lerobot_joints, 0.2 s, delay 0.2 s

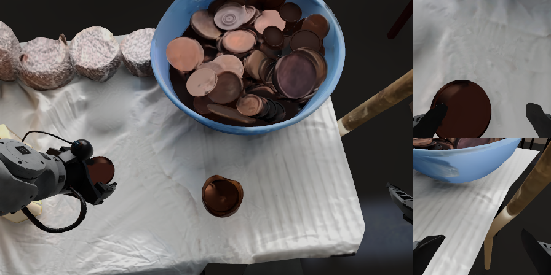R joints -125 -79 152 -121 -1 28 82, 251 -400 161, 73 32 -60, 39 -92 -2, 82. L joints 149 64 -90 -113 -107 -12 -1, 367 194 52, 27 -32 -91, -77 -64 0, 81. Camera 98 -4 812, 39 -5 -92, -13 -99 0
{"right_j1.pos": -124.8, "right_j2.pos": -78.7, "right_j3.pos": 152.0, "right_j4.pos": -120.5, "right_j5.pos": -1.4, "right_j6.pos": 28.0, "right_j7.pos": 81.8, "right_grip.pos": 100, "left_j1.pos": 149.3, "left_j2.pos": 63.9, "left_j3.pos": -89.8, "left_j4.pos": -113.3, "left_j5.pos": -106.7, "left_j6.pos": -11.7, "left_j7.pos": -1.2, "left_grip.pos": 99}

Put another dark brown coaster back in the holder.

{"right_j1.pos": -124.8, "right_j2.pos": -78.7, "right_j3.pos": 152.0, "right_j4.pos": -120.5, "right_j5.pos": -1.4, "right_j6.pos": 28.0, "right_j7.pos": 81.8, "right_grip.pos": 100, "left_j1.pos": 149.2, "left_j2.pos": 61.9, "left_j3.pos": -88.9, "left_j4.pos": -112.8, "left_j5.pos": -109.1, "left_j6.pos": -11.6, "left_j7.pos": -0.4, "left_grip.pos": 100}
